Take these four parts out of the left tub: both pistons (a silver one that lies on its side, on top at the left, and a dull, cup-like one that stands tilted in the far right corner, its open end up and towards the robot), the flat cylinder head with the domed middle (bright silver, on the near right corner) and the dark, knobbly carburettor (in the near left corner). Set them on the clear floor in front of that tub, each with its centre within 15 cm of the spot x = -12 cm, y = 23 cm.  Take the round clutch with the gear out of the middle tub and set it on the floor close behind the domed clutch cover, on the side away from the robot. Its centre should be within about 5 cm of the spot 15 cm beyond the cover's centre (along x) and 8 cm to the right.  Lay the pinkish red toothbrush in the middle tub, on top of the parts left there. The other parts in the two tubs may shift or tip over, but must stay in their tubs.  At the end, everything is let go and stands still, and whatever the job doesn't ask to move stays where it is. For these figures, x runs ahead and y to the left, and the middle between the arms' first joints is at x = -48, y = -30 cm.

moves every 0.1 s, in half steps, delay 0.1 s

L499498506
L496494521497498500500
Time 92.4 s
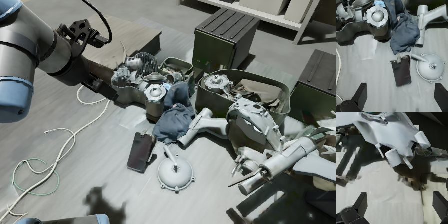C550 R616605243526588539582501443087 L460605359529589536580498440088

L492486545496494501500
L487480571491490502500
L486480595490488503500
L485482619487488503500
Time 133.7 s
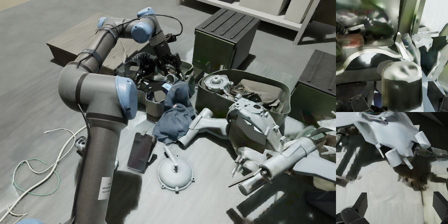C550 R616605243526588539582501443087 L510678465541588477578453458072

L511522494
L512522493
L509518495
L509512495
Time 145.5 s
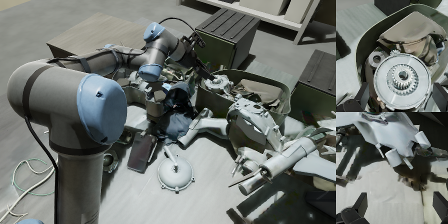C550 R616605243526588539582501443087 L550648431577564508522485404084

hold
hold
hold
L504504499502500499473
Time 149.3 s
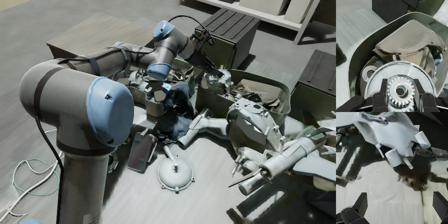C550 R616605243526588539582501443087 L558646431577563507522484404036

L502492499
L502496499
L500498500
hold
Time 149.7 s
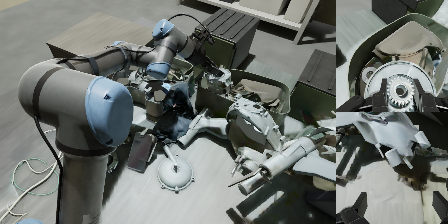C550 R616605243526588539582501443087 L558645431577563507522485404036

L498496494
L489494473504498502490
L478490443505496503490
L465490410508494507490
L454488386509492508490
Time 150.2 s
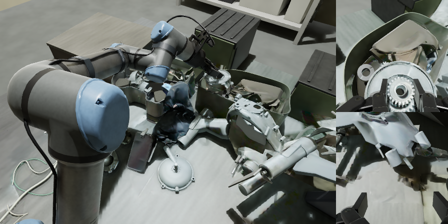C550 R616605243526588539582501443087 L555643425576564510523487404036

L442492365510492510490
L433498354510492510490
L428508348512492509490
L426516352512490509490
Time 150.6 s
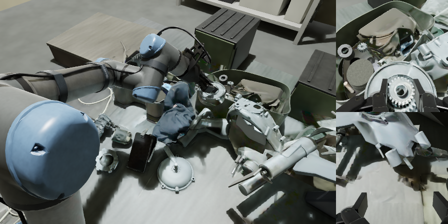C550 R616605243526588539582501443087 L545641401572567518528495404036

L428524361512490509490
L436524380511492507490
L448524406507494505490
L467518442504496502490
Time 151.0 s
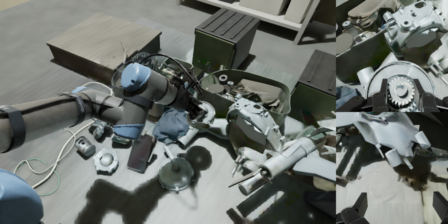C550 R616605243526588539582501443087 L533644377568569527534504406036

L486510476
L495506494
hold
L500504500
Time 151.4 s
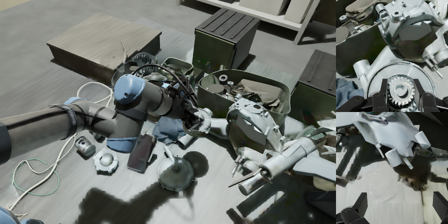C550 R616605243526588539582501443087 L530646371567568529535505406036

L500506500
L500506500
L498504501
hold
L508526501497500502490
L533586497492498506490
L560658486490496510490
L574704467487494513490
L564702455489494511490
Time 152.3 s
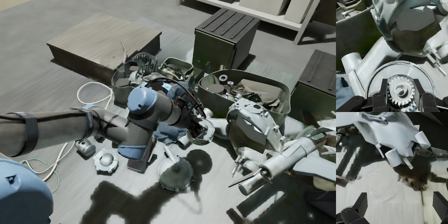C550 R616605243526588539582501443087 L537664370564572527536502407036

L543646461492494509490
L518572478497496505490
L505516493
hold
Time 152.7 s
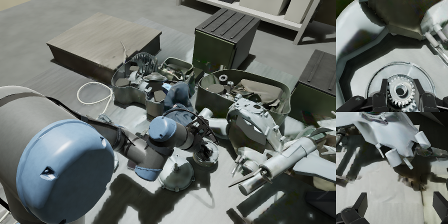C550 R616605243526588539582501443087 L544687364559577525539500408036

hold
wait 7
L505506503
L511512504
L515518506
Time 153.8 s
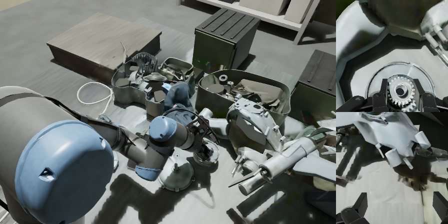C550 R616605243526588539582501443087 L544687365559577525539500408036

L515520506
L512520506
L511518504
L508514504
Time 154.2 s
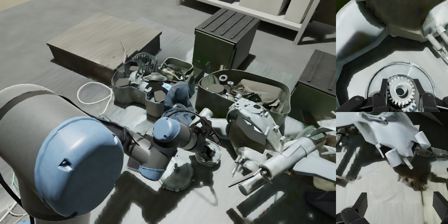C550 R616605243526588539582501443087 L547690366559577525539500408036

L505510503
L504506502500500500519
L503506500500500500519
L500502500500500500519
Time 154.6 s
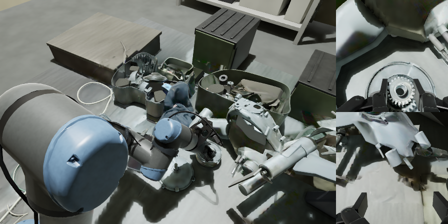C550 R616605243526588539582501443087 L548691366559577525539500408040

L496504498500500500512
L488496494
L481488492
L478484492
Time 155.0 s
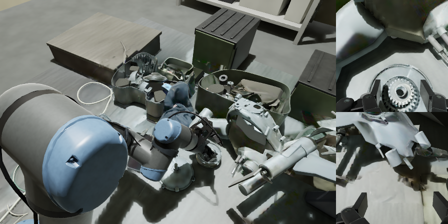C550 R616605243526588539582501443087 L547690366559576526539501408055

L481486492
L484488492
L484488492
L488494494
